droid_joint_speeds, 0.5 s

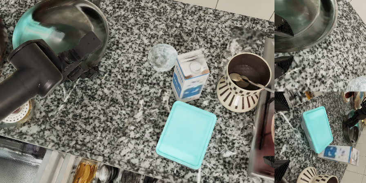R joints -27 -84 52 -114 -56 7 26, 425 -218 150, 40 72 -57, 87 -49 -1, 100. L joints -58 45 -63 -74 45 51 -5, 632 331 48, 55 -6 -83, -49 -83 -27, 42. Camera 165 -1 1062, 38 13 -91, 33 -94 0

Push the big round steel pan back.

[0.00, 0.00, 0.00, 0.00, 0.00, 0.00, 0.00, 0.05, -0.09, 0.16, 0.13, -0.39, 0.21, 0.35, 0.14, 0.05]
